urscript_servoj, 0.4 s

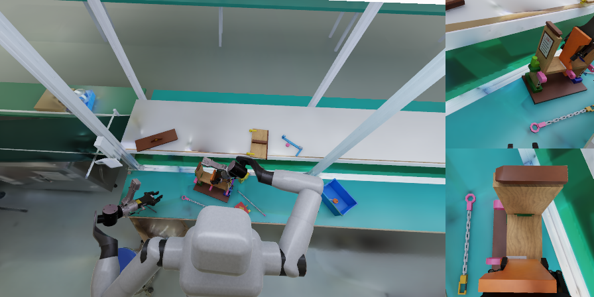R joints 89 28 -104 -100 88 46 -1, 395 64 155, 14 48 -87, 95 -30 -1, 48. L joints 53 39 -51 -117 -31 32 -63, 268 365 164, 56 -55 -62, -58 -80 18, 28. Camera 12 8 1196, 49 1 -87, 6 -100 2
servoj([1.5500, 0.4945, -1.8081, -1.7412, 1.5400, 0.7985, -0.0230]) # right
rq_move(82) # right
servoj([0.9248, 0.6732, -0.8826, -2.0472, -0.5346, 0.5512, -1.0992]) # left
rq_move(153) # left

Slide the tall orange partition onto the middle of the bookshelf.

servoj([1.5548, 0.4964, -1.8113, -1.7299, 1.5246, 0.7932, -0.0075]) # right
rq_move(237) # right
rq_move(149) # left
